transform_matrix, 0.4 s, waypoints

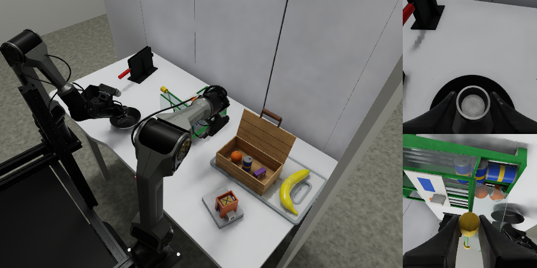R 359 -76 191, 23 60 -76, -96 3 -27, 21. L 242 231 85, 77 25 -58, 31 -95 0, 39. Camera -122 -603 836, 48 49 -73, 72 -70 0
right matrix: 0.143 -0.962 0.234 0.359 -0.796 0.029 0.604 -0.076 -0.588 -0.273 -0.762 0.191; gripper: 0.021
left matrix: 0.553 0.313 0.772 0.242 0.184 -0.950 0.254 0.231 0.813 0.001 -0.583 0.085; gripper: 0.039

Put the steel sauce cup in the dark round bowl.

right gripper: 0.018
left matrix: 0.556 0.318 0.768 0.242 0.187 -0.948 0.258 0.232 0.810 0.000 -0.587 0.065; gripper: 0.035
